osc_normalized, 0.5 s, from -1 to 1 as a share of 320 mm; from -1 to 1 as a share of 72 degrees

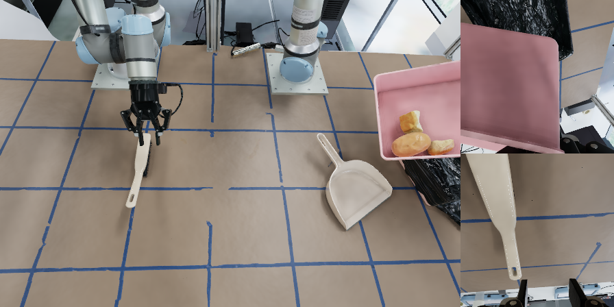R 474 -181 166, 71 5 -70, 0 100 7, 45. L 434 749 415, 52 23 -82, 8 95 32, 5. Camera 874 2 792, -50 7 -86, 3 100 6

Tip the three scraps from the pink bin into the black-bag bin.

[0.000, 0.000, 0.000, 0.000, 0.000, 0.000, -0.02, -0.084, 0.401, 0.113, 0.101, 0.064, -0.017, 1.00]
